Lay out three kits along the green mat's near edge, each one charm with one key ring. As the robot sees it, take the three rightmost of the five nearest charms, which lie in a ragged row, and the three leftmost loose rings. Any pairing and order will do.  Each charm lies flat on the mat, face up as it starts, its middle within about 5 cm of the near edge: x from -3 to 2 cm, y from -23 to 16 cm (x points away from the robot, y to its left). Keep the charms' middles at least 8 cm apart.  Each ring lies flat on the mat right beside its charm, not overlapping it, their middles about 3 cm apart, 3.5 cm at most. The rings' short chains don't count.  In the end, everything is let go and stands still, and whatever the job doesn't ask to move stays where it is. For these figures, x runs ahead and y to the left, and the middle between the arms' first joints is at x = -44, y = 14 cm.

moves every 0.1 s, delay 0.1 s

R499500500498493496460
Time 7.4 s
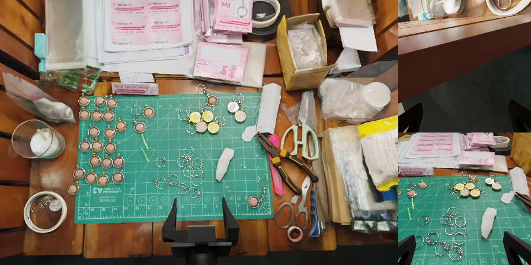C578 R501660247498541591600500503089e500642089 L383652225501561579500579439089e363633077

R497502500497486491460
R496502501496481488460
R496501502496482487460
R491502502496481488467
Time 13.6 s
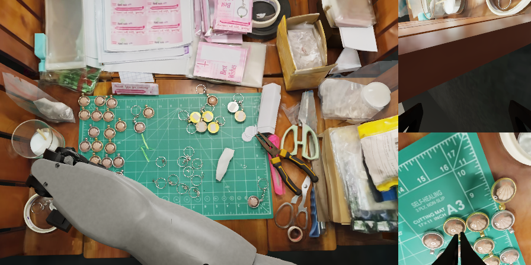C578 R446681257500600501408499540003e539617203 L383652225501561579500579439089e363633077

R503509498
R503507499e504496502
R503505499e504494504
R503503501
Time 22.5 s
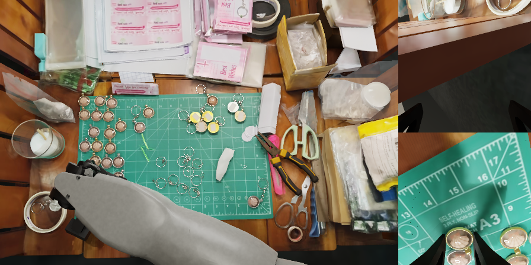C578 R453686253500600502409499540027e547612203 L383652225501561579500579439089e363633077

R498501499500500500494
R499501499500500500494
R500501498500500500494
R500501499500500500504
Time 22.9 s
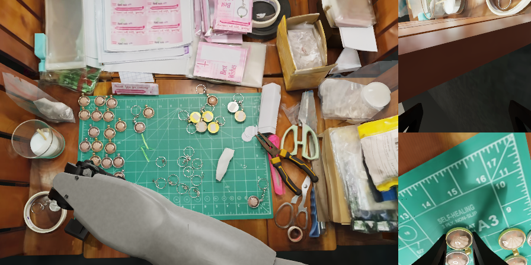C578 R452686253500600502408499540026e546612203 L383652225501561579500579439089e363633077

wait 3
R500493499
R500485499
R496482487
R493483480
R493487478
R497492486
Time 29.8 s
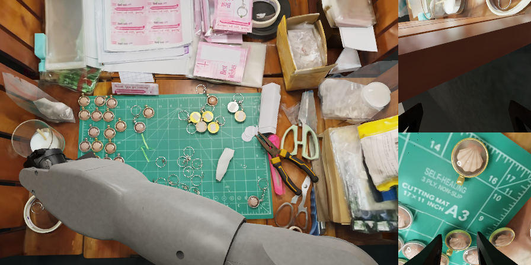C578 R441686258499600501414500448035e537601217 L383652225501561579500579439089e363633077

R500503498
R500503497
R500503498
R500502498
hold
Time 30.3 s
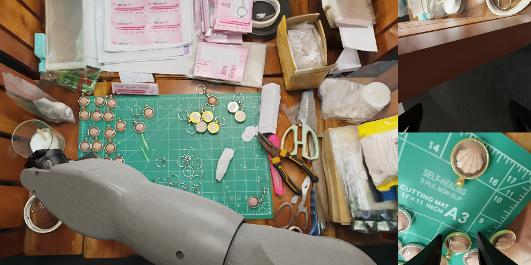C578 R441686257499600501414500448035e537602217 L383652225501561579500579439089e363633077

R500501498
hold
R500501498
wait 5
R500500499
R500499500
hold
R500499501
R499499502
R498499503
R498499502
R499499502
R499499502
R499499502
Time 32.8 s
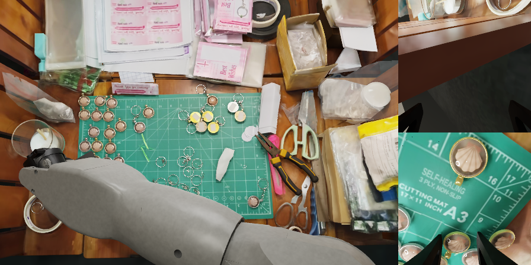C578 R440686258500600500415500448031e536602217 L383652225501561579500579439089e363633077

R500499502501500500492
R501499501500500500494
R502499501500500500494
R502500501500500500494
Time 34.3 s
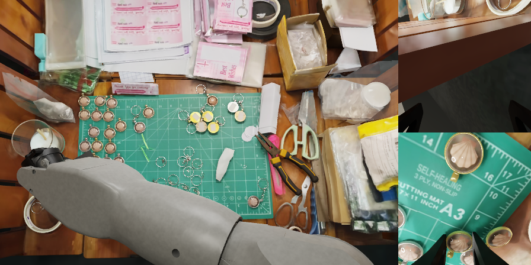C578 R439686257499600500414499448026e536601217 L383652225501561579500579439089e363633077

R519478491501504500500
R533487488501505499500
R538496485500504499500
R535501485500504499500
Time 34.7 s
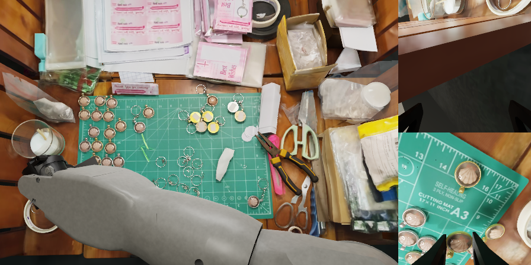C578 R445679254498600501413499451026e544598215 L383652225501561579500579439089e363633077

R534502482500504499500
R534502480500504499500
R531502482500503500500
R531503484500503500500
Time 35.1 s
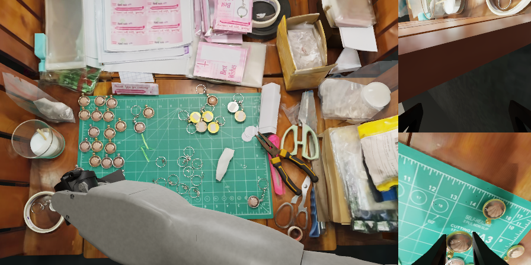C578 R459679247499600502410500456026e556596208 L383652225501561579500579439089e363633077

R528504485499504500500
R525504486499504499500e519503479
R516503490e513505484
R511507491500502500500
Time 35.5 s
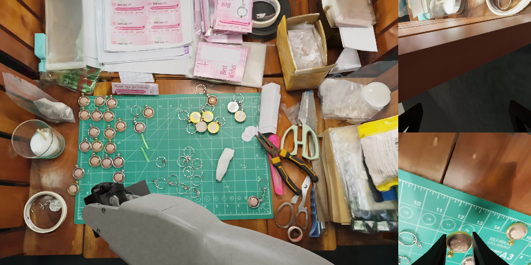C578 R468680244499600501408500460026e564596202 L383652225501561579500579439089e363633077

R509511491499502500500
R506509494500502500500
R506508495500502500500
R504505497
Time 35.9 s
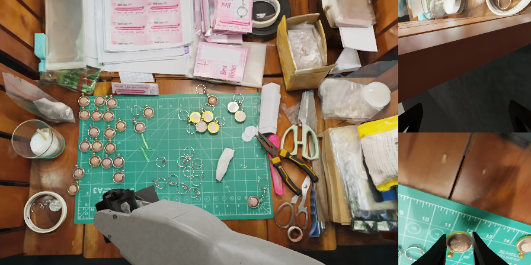C578 R471682242499600502407500462026e566597199 L383652225501561579500579439089e363633077

R502505498
R501507499
R500507499
R501507498
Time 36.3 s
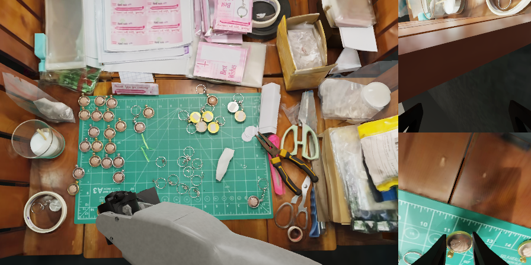C578 R471684241499600502407500463026e566598198 L383652225501561579500579439089e363633077

R501506499
R501504499
R501503499
R500502499
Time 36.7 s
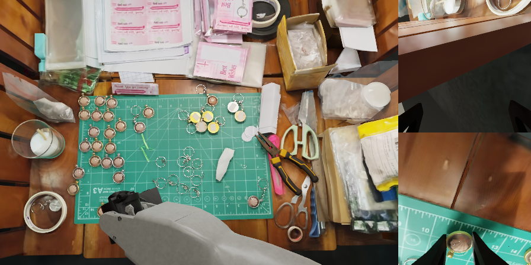C578 R472686241499600502407500463026e566598198 L383652225501561579500579439089e363633077

hold
hold
R501501499500501500514
R501501499500501500510
R500501499499500500506
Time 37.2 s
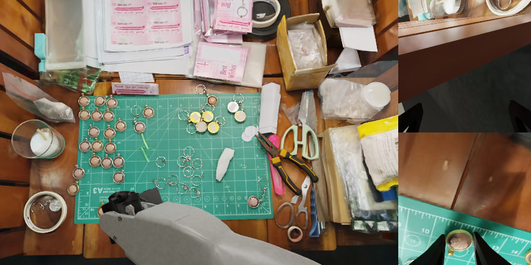C578 R472686241499600502407500463033e566598197 L383652225501561579500579439089e363633077

hold
hold
hold
R500492499
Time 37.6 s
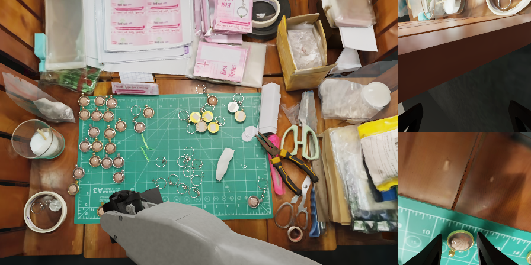C578 R472686241499600501407500464036e566598197 L383652225501561579500579439089e363633077

R500484499
R499482502501508500500
R497482506501516500500
R495489510501519499500
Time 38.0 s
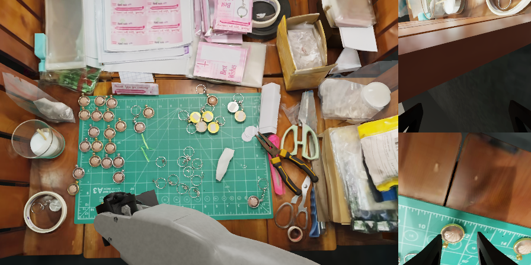C578 R470681240499600500405499470036e566598198 L383652225501561579500579439089e363633077

R491493513500519499500e490511502
R485497517500519500500e484515505
R478500517500519501500
R478504514499518500500
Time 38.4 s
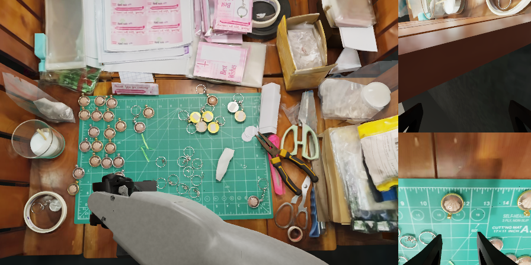C578 R468678247500600502400500498036e563600199 L383652225501561579500579439089e363633077

R479503517500519500500
R481500519501519500500
R483500516500518500500
R489501508499511500500
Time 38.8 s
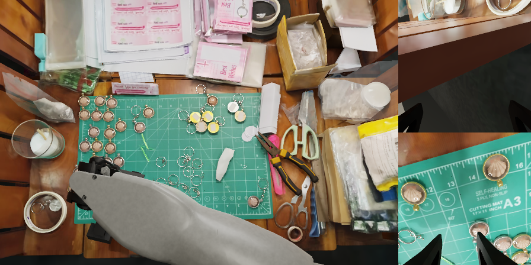C578 R460678255500600502404499528036e554605203 L383652225501561579500579439089e363633077

R491503506499511500500
R493504507500514500500
R495504506500512500500
R496505503499512499500
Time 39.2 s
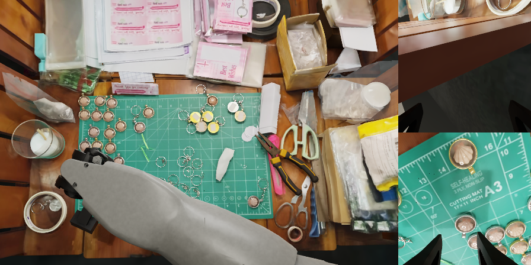C578 R457679257499600502409498541036e551607204 L383652225501561579500579439089e363633077

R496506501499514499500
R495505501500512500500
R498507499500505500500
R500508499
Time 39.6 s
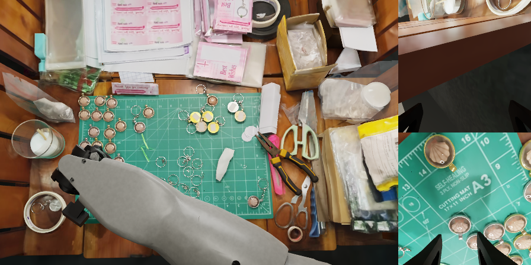C578 R456681258500600502416499555036e548609204 L383652225501561579500579439089e363633077

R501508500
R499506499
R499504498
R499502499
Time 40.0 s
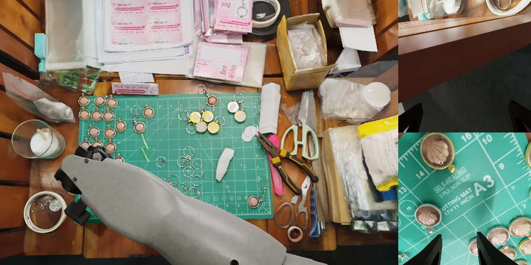C578 R456683258500600502417499556036e548610204 L383652225501561579500579439089e363633077

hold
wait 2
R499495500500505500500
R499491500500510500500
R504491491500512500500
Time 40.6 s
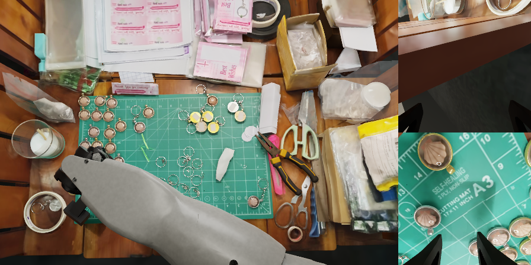C578 R456683259501600502419499559036e548610203 L383652225501561579500579439089e363633077

R507493482499510501500
R509497478499507500500
R513503482499507499500
R510504488499507499500
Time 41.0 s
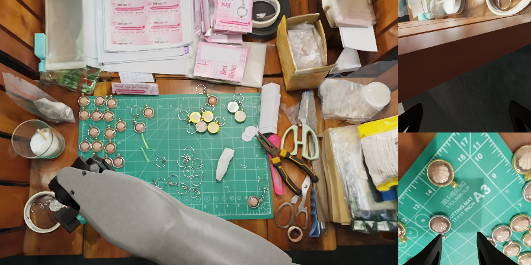C578 R456680253499600502427498569036e550611201 L383652225501561579500579439089e363633077

R506503490499507500500
R504502492500506500500
R503501494e505496499
R503504496e503496501
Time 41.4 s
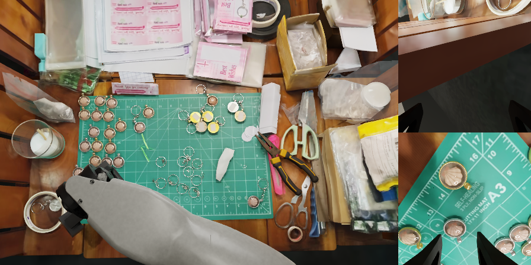C578 R458681250500600501433499575036e552612198 L383652225501561579500579439089e363633077

R503506499
R501504503
R501504502
R501503501
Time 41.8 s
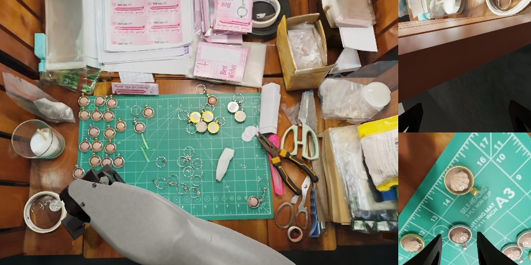C578 R459683249500600501434499575036e553611198 L383652225501561579500579439089e363633077

hold
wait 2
R501502500
R501505500
R501507500
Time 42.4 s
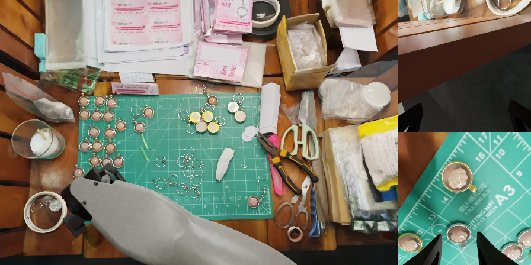C578 R459684250500600502434499575036e553611198 L383652225501561579500579439089e363633077

R501507499
R501506498
R500504499
R500503499
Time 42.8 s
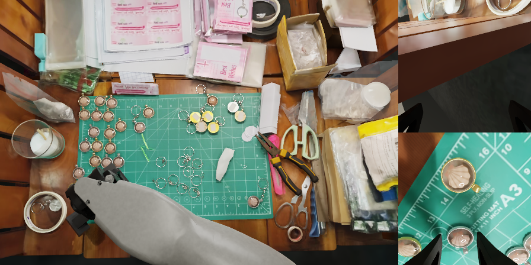C578 R460686250500600501434499575036e553612198 L383652225501561579500579439089e363633077

R500503500
R500502499
hold
hold
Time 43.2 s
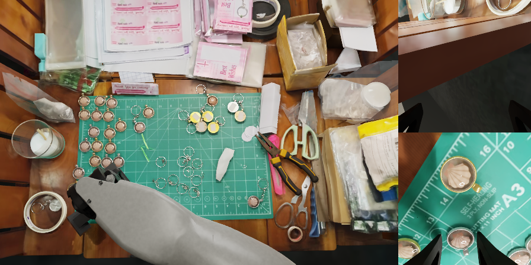C578 R461686250500600502434499576036e553612197 L383652225501561579500579439089e363633077

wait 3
R500500499500500500484
R499499499500500500484
R499500500500500500491
R499500501500500501494
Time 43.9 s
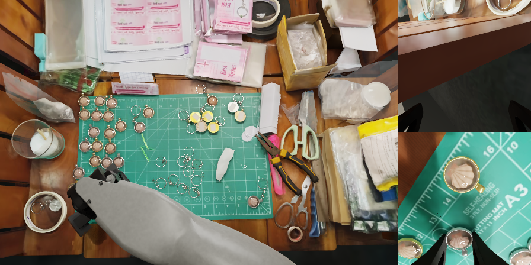C578 R461686249501600501434500575026e553612197 L383652225501561579500579439089e363633077

R499500501501500501494
R498499501501500500494
R499500501500500500504
R499494501
R498488501
R511482498501498500500
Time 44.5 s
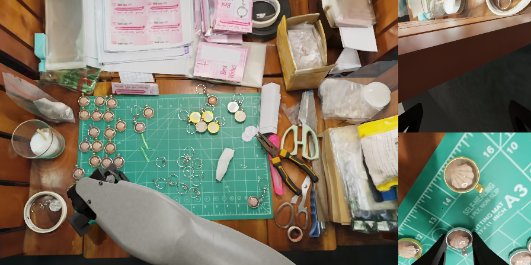C578 R461686249501600501434500575026e554611197 L383652225501561579500579439089e363633077

R522477496501496501500
R535483495500496500500
R545493497500498499500
R540498495
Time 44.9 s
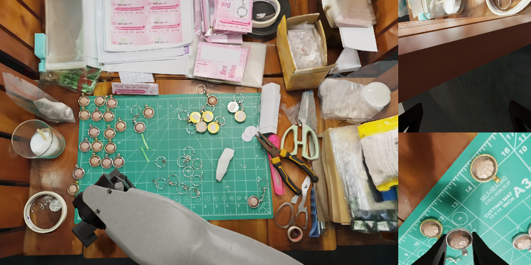C578 R467680247499600501430498571026e560608195 L383652225501561579500579439089e363633077

R536498492500498500500
R537499490500497499500
R535499491500497499500
R533500492500497500500
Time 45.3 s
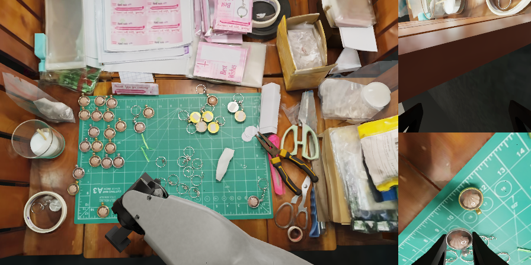C578 R481680244500600502427499568026e571602188 L383652225501561579500579439089e363633077

R531502493
R528502493500498499500
R519501495
R512503497500498500500
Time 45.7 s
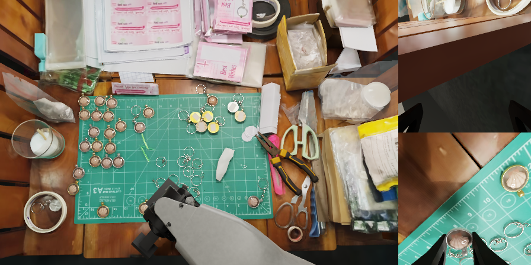C578 R492681242501600502425499566026e577598182 L383652225501561579500579439089e363633077

R509506499500498500500
R507507499500497500500
R507507498
R505504500e501503495
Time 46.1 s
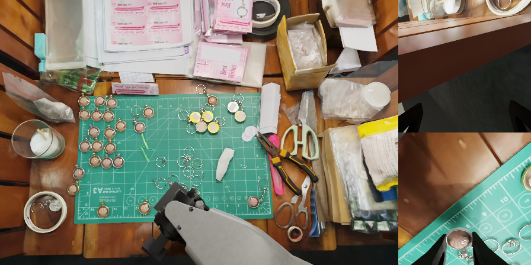C578 R495683241500600502422499563026e579597180 L383652225501561579500579439089e363633077

R503504501
R501506500
R501507499
R500505500
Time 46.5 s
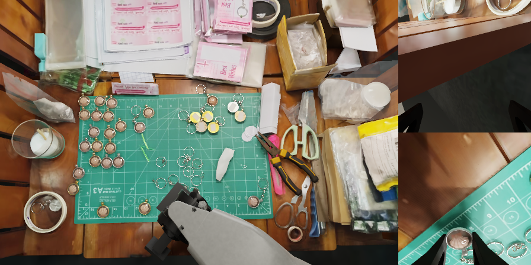C578 R496685241500600502422499563026e579598179 L383652225501561579500579439089e363633077

R500504501
R500502502
hold
hold
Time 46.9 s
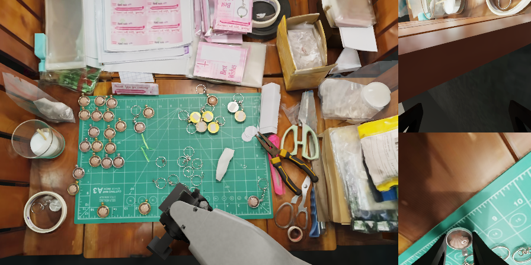C578 R497686241501600502422499563026e579598179 L383652225501561579500579439089e363633077

hold
R500500501500500500514
R500500501500500500510
R500499501500500500506
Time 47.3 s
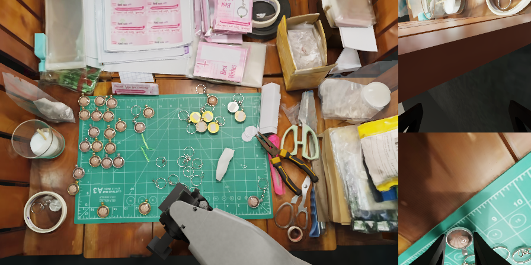C578 R497686241501600502422500563036e579598179 L383652225501561579500579439089e363633077

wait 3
R500491500
R500484500
R494479509500507500500
R488477520501515501500
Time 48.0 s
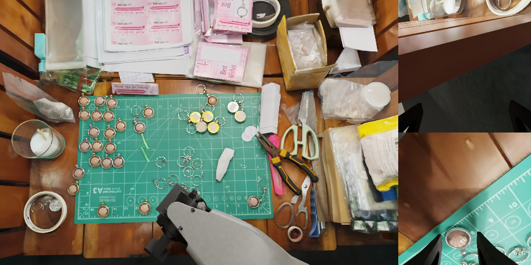C578 R495684240500600501423500563035e579598180 L383652225501561579500579439089e363633077

R484486530501516500500
R479495532500513500500
R474501531500512501500
R482500520500507501500
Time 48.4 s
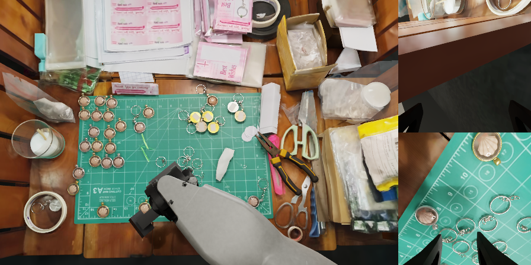C578 R491679251501600502437499578035e574600185 L383652225501561579500579439089e363633077

R485499521500508500500
R485498522500510500500
R487499526500511500500
R487497521500507500500
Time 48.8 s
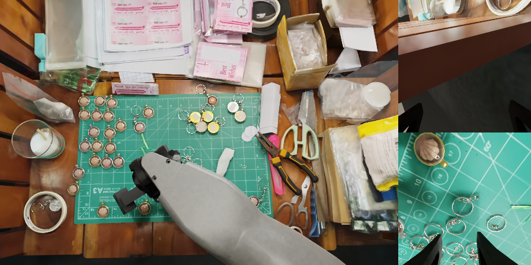C578 R485680259501600501448499585035e567604191 L383652225501561579500579439089e363633077

R487501514500508500500
R490503511500509500500e486510505
R493505509500509500500
R496506506499507500500
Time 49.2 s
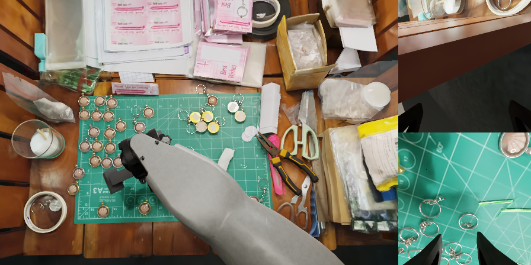C578 R480679266500600502458498591035e561607195 L383652225501561579500579439089e363633077

R496507502499505500500
R498506502499503500500
R499507500
R500508499
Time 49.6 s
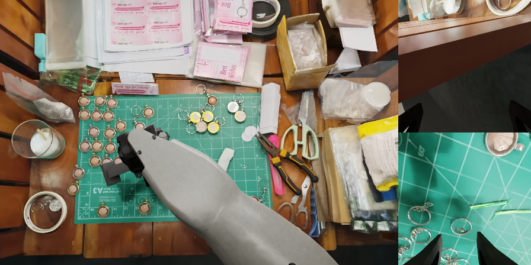C578 R479682267501600501463499593035e558609195 L383652225501561579500579439089e363633077

R500506499
R500504499
hold
hold
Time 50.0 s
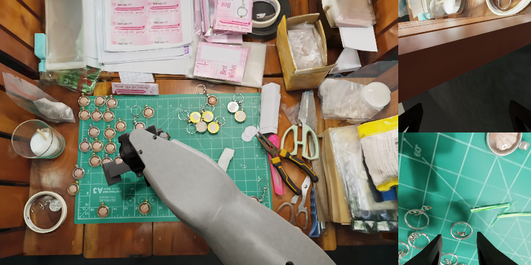C578 R480683267501600501463499593035e558610195 L383652225501561579500579439089e363633077

hold
R499504500
R499506500
R500505500
R500504499
R500504499
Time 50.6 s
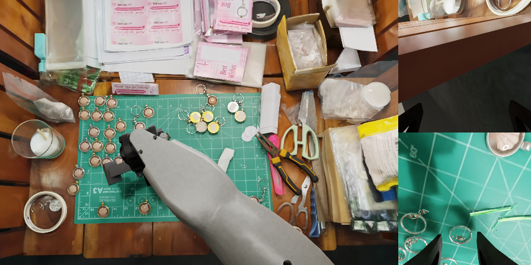C578 R479685267501600501464499593035e557610195 L383652225501561579500579439089e363633077

R500505500
R500505499
R500504499
R500502499
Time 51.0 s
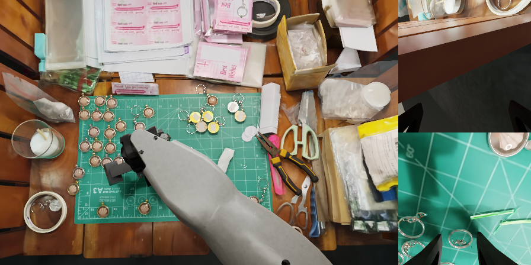C578 R479686267500600501464499593035e557611195 L383652225501561579500579439089e363633077

hold
hold
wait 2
R500500500500500500483
R501500500500500500483
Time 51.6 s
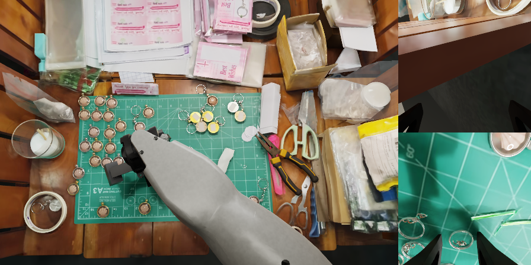C578 R479686267501600501464500593031e557611195 L383652225501561579500579439089e363633077

R501500501501500500491
R501500501501500500495
R501500501501500500495
R500500501501500500495
R500492501501500500505
R500484501
